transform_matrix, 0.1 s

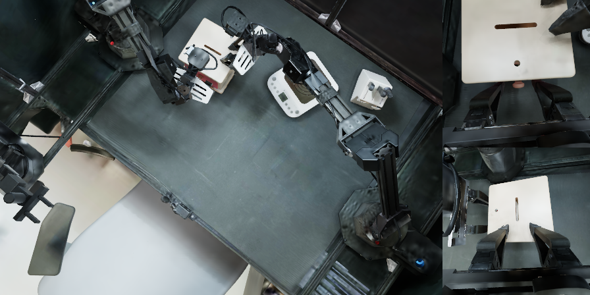R 114 170 125, -21 65 -73, 98 10 -20, 40. L 23 207 56, 57 7 -82, 11 -99 -1, 56. Camera -243 -85 1218, 12 9 -99, 61 -79 0
right matrix: 0.051 0.975 -0.215 0.114 0.757 0.102 0.645 0.170 0.651 -0.196 -0.733 0.125; gripper: 0.040
left matrix: 0.814 0.111 0.570 0.023 0.086 -0.994 0.070 0.207 0.574 -0.008 -0.819 0.056; gripper: 0.056

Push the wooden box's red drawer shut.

right matrix: 0.049 0.973 -0.225 0.112 0.781 0.103 0.616 0.167 0.623 -0.206 -0.755 0.106
left matrix: 0.810 0.110 0.576 0.024 0.082 -0.994 0.075 0.209 0.581 -0.013 -0.814 0.053
